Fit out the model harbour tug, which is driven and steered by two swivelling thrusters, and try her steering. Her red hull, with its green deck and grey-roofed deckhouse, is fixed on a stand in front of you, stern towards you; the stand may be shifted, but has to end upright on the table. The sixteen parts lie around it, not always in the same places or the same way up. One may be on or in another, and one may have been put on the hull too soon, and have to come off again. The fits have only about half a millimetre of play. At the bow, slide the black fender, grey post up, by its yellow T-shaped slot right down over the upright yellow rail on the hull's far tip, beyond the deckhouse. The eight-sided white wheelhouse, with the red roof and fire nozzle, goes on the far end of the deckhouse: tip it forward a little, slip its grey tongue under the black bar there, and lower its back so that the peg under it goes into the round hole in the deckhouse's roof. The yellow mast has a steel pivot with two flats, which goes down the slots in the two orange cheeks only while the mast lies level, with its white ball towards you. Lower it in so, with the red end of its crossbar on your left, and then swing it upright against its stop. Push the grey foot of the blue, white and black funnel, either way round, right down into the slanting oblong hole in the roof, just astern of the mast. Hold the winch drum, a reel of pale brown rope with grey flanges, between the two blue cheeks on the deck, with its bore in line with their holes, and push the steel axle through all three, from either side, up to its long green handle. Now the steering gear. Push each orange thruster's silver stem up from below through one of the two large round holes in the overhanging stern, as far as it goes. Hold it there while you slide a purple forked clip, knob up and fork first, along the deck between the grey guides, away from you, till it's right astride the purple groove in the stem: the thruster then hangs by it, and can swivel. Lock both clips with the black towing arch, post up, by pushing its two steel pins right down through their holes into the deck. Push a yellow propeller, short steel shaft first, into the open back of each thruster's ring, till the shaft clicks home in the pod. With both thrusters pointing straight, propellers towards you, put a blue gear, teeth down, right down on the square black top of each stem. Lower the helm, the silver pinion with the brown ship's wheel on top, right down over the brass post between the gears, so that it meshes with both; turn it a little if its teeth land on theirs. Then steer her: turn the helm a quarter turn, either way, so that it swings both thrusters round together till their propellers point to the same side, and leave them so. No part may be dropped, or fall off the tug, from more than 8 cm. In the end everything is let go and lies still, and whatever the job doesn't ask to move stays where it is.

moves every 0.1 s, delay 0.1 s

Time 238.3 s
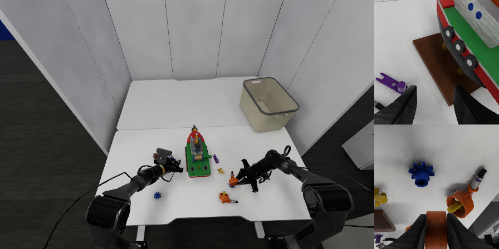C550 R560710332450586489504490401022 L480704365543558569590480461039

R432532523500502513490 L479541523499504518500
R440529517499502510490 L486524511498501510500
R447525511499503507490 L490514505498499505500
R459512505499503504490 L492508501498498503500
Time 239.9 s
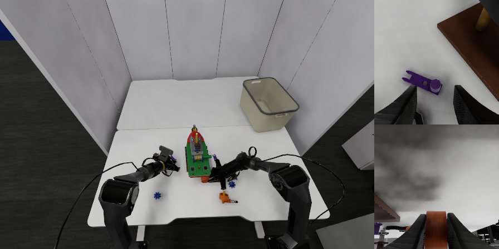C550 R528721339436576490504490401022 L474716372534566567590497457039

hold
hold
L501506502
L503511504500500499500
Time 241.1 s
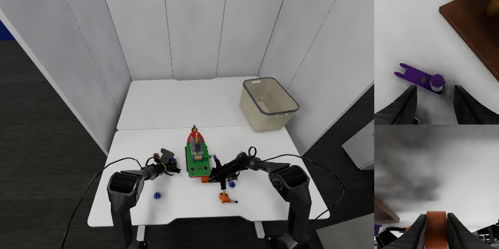C550 R528721339437577489504489401022 L474726374534568566590496458039

L506500509503501498500
L507499508503501498500
L508500508503501498500
L507498507503501498500
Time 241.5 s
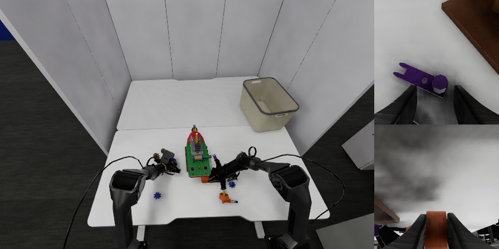C550 R528721339437577489504489401022 L474729375533567566591496458039

L507496506503501498500
L508494505503502499500
L507494505503502499500
L507494505503502499500
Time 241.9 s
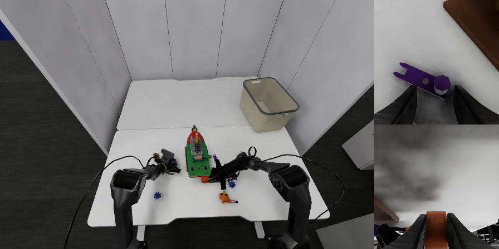C550 R528721339437577489504489401022 L474730376533567566591497458039

L507494505502502498500
L507495504
L505497502
L503499500
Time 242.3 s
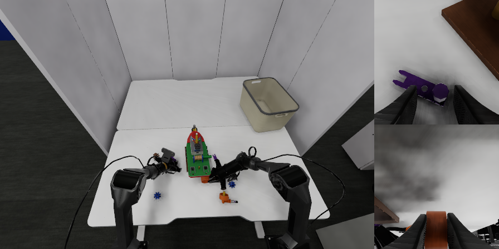C550 R528721339437577489504489401022 L475728377534566567590496457039

hold
hold
hold
L500500500500499500461
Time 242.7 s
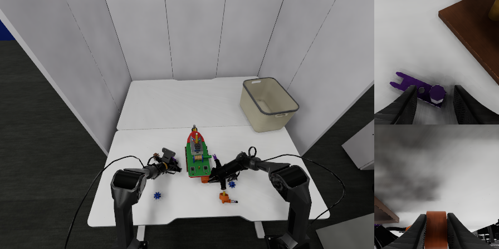C550 R528721339437577489504489401022 L476728377535565567590496457039

L500500500500499500461
L500500500500500500476
L499500500500500500486
L499500500500500500486
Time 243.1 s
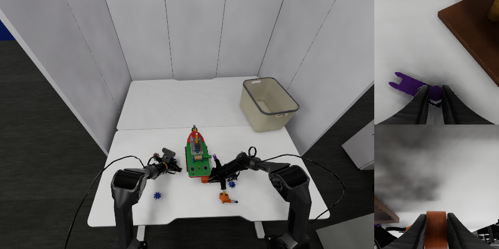C550 R528721339437577489504489401022 L476728377535565567590496457015

L499500500500500501486
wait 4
L499494500
L499488500
L501474497501500500490
L504461496502501499490
L509448486504504498490
L513443474505506498490
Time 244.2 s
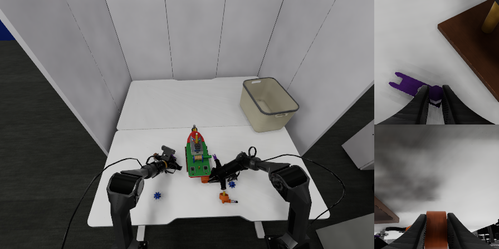C550 R528721339437577489504489401022 L477719377536564568590496456015

L517443460507508497490
L519444451508509497490
L519448444509511497490
L519450441509512496490
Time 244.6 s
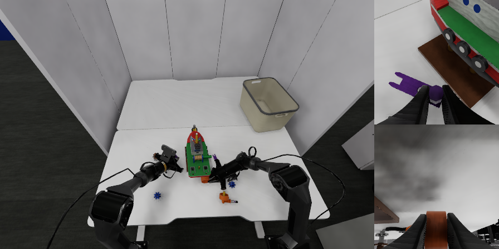C550 R528721339437577489504489401022 L482700366543557570586498448015

L527458442509514494490
L536464444509516492490
L550468450511518490490
L559468456514519488490
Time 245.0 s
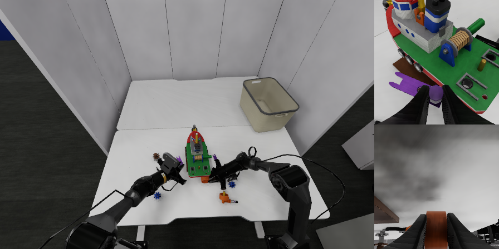C550 R528721339437577489504489401022 L492685348557546568576500435015

L559466460517517486490
L555464462518514486490
L544465465519508488490
L535466468520504490490
